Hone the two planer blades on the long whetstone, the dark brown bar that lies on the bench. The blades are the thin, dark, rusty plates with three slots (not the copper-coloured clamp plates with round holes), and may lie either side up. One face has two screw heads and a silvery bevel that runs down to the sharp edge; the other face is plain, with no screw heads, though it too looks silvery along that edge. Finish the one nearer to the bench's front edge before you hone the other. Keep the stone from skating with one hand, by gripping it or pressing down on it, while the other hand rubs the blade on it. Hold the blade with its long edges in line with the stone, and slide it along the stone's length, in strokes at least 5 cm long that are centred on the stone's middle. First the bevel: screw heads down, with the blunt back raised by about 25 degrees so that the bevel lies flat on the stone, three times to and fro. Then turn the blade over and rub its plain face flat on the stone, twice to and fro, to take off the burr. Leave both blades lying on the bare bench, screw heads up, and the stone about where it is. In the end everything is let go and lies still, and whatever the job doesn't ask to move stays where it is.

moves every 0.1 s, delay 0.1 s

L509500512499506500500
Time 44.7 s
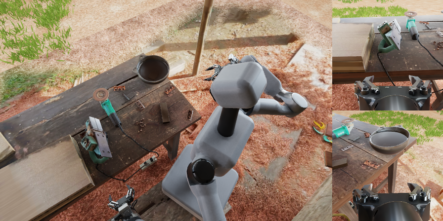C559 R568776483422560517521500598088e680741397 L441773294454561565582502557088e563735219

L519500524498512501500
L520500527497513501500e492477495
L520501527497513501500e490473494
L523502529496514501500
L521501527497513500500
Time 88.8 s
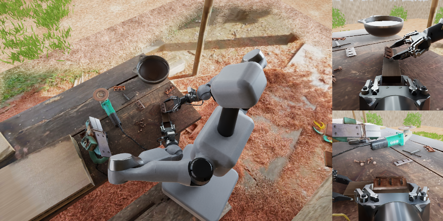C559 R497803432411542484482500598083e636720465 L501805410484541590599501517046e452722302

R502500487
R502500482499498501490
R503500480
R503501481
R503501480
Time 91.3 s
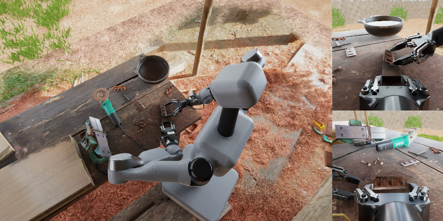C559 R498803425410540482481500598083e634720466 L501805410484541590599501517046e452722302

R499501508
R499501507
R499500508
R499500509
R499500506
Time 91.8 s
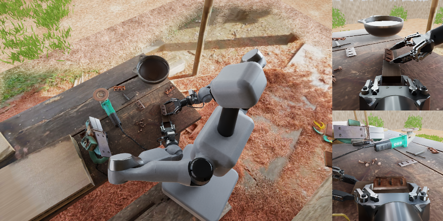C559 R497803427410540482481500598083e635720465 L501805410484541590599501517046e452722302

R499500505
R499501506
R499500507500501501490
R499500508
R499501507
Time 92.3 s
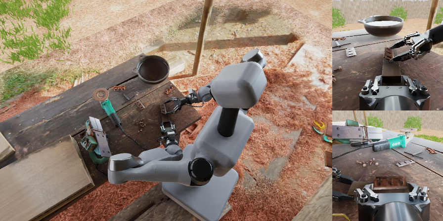C559 R497803430410539483481500598083e635720465 L501805410484541590599501517046e452722302

R499501505
R499501506
R499500505
R500500504
R500501503
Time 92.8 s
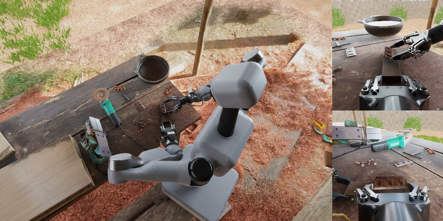C559 R497803431409539483481500598083e636720465 L501805410484541590599501517046e452722302

hold
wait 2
R502495503501499501490
R504490505502497501490
R505486505503497502490
R504483504503497503490
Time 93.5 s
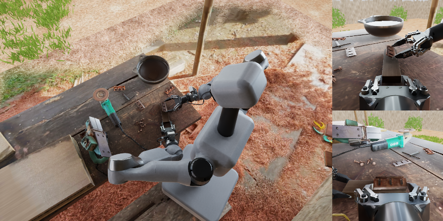C559 R498802434410539482480498598083e639720463 L501805410484541590599501517046e452722302

R503488500501497502490
R503487501502497503490
R505487503503496504490
R506486506503496504490
R506486506503495503490
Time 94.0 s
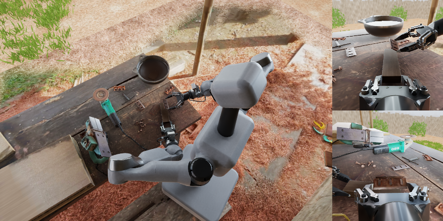C559 R501797436409536479475493596083e646720458 L501805410484541590599501517046e452722302

R506486507504495504490
R507488508505495504490
R508489507504495504490
R507488507504495504490
R504492504523489508490
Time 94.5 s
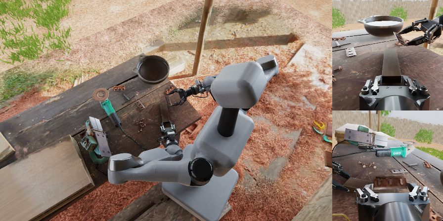C559 R506793441410533473466484593083e652721454 L501805410484541590599501517046e452722302

R500494501542484513490
R498495497548482514490
R499496496548482513490
R499496495547481513490
R499495495547481514490
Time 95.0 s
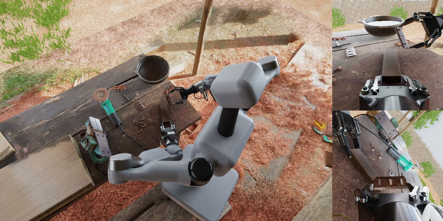C559 R505791443410535474458416534083e654722453 L501805410484541590599501517046e452722302

R499496496547481513490
R499498497548482513490
R498496497548482513490
R499497496548482513490
R498495496548481514490
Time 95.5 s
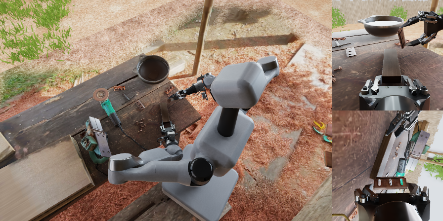C559 R505790443410536475480415450083e654722453 L501805410484541590599501517046e452722302

R499496496547481513490
R499498497547482513490
R499498497547482513490
R503501499529488509490
R505504503510494505490
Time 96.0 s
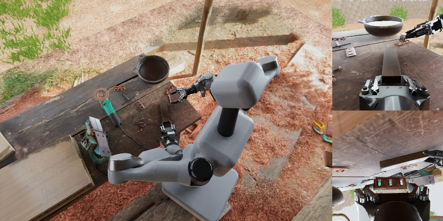C559 R505788441409534475521485403083e653722453 L501805410484541590599501517046e452722302

R508509507504496503490
R508510508504496503490
R508509507503496503490
R507507505502497502490
R506507505503498502490
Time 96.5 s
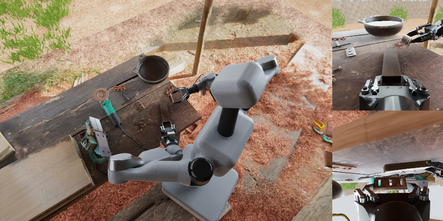C559 R509792444409531471527491404083e652721454 L501805410484541590599501517046e452722302

R505506504503497502490
R505507503502497502490
R504506504502497502490
R505507503502497501490
R504505503502498501490
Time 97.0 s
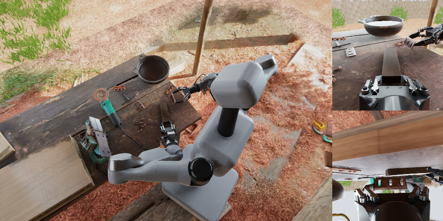C559 R512795447410529468532497405083e651721455 L501805410484541590599501517046e452722302

R503504502502498502490
R503504501502498502490
R503504501
R502503500501498501490
R501502499
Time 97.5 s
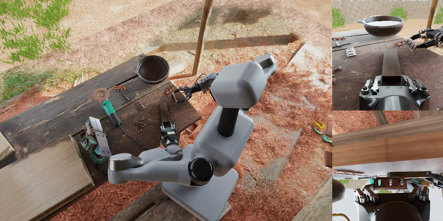C559 R514797449410527467535501406083e649721456 L501805410484541590599501517046e452722302

R500503499
R500504498
R499504497
R499505498
R499504498
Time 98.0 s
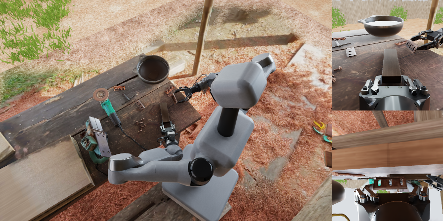C559 R515800449410527466536501407083e647720458 L501805410484541590599501517046e452722302

R499502498
R499502498
R498503497
R499505498
R499502498
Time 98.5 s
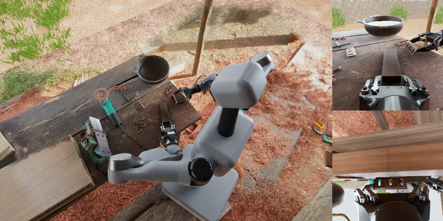C559 R515802449410527466536501407083e646720459 L501805410484541590599501517046e452722302

R499501498
R499500498
R499500498
R499500498
R499500498
R499500497
R499500498
R500500498
R500500498
R500500498
R500500498
R500500498
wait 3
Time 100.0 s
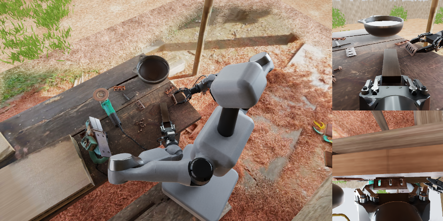C559 R514802449410527466536501407083e645720459 L501805410484541590599501517046e452722302

hold
hold
R500499500500500500514
R500499500500500500506
R500500500500500500505
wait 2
